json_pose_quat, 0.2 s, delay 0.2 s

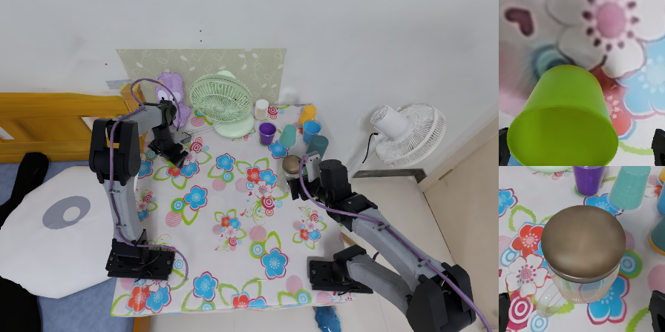R 268 -176 160, 71 36 -61, 45 -89 0, 88. L 373 293 45, -6 0 -100, -54 -84 3, 89. Camera -175 -13 909, 53 1 -85, 6 -100 3
{"right": {"position": [0.268, -0.176, 0.160], "rotation": [0.102, -0.872, -0.205, -0.431], "gripper": 0.088}, "left": {"position": [0.373, 0.293, 0.045], "rotation": [0.007, 0.959, -0.281, -0.029], "gripper": 0.089}}

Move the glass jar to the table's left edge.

{"right": {"position": [0.315, -0.153, 0.142], "rotation": [0.107, -0.859, -0.203, -0.458], "gripper": 0.090}, "left": {"position": [0.387, 0.292, 0.114], "rotation": [0.001, 0.960, -0.281, -0.004]}}
